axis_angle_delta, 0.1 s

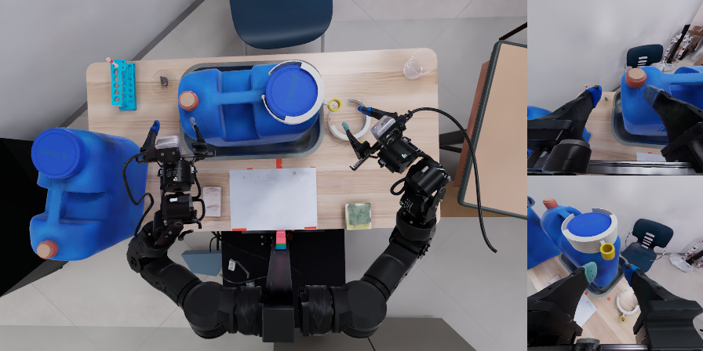R 407 -161 437, 68 63 -38, 68 -74 0, 41. L 409 227 445, 95 9 -29, 6 -99 -12, 68. Camera 304 0 1214, -2 5 -100, -3 -100 -4

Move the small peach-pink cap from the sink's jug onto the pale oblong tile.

right position: 0.0 -0.1 0.3; rotation: 0.13 -0.96 -0.23 0.5; gripper: 4.2
left position: 0.2 -1.1 0.0; rotation: -0.88 -0.28 -0.39 3.6; gripper: 6.8
